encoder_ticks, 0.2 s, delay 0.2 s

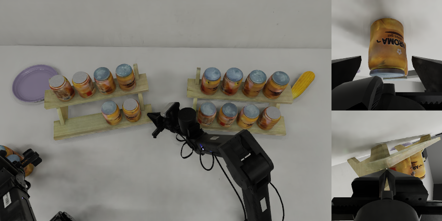R joints 34 122 61 46 -27 9, 411 63 56, 46 85 -25, -80 52 30, 0. L joints 49 61 28 -14 2 1, 200 516 68, 47 50 -73, -73 69 0, 84. Camera -10 -17 892, 47 2 -88, 2 -100 -1
2437,3439,2738,2568,1746,2154,0,2604,2738,2369,1889,2069,2064,84

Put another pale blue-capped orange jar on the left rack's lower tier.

2436,3442,2736,2538,1746,2156,0,2604,2782,2366,1940,2065,2060,45
